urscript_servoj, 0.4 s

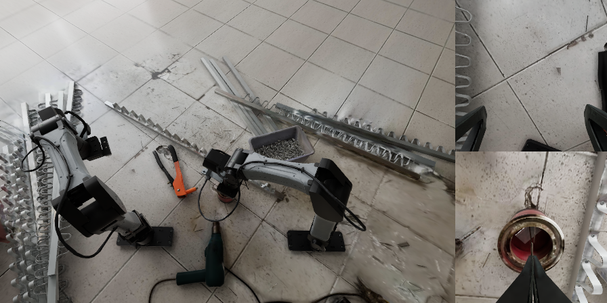R joints 63 103 78 -57 2 -1, 165 8 88, 9 11 -99, 90 -43 4, 1. L joints 39 81 78 -74 3 13, 225 480 193, 21 10 -97, 43 -90 0, 97. Camera -154 0 911, 50 2 -87, 3 -100 0
servoj([1.1047, 1.7923, 1.3576, -1.0024, 0.0339, -0.0215]) # right
rq_move(253) # right
servoj([0.6772, 1.4120, 1.3698, -1.2951, 0.0561, 0.2286]) # left
rq_move(2) # left

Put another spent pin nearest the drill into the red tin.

servoj([1.0867, 1.8027, 1.3814, -0.9932, -0.0043, -0.0651]) # right
rq_move(255) # right
rq_move(0) # left
